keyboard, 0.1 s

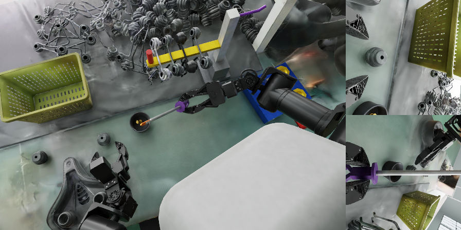R 31 811 278, -89 41 -21, -36 -33 88, 24. L -241 838 127, -40 57 72, 87 -3 50, 69. Camera 894, 0 96 29, 100 0 0

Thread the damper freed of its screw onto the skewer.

R> x24 L> f1
